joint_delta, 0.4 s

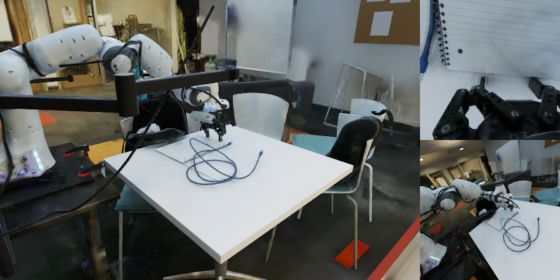R joints -15 70 12 -62 -13 140 -14, 790 -78 4, 15 3 -99, -19 98 0, 79. Camera -108 -1094 534, 60 71 -37, 76 -65 -1

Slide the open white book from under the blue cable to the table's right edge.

R498464492426487479476499
